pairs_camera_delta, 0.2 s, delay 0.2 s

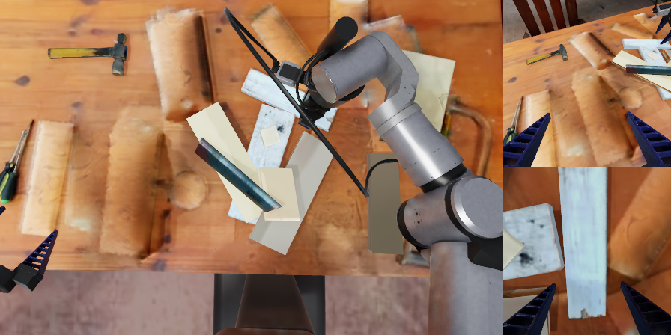R 140 -160 792, -15 -2 99, 44 -90 5, 87. L -391 96 562, 33 -70 63, 92 38 -7, 103. Camera 833, -4 -8 -100

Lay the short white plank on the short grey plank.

R: position x=+1 y=+5 z=+34 rotation rx=-0.2 ry=+0.1 rz=-0.1
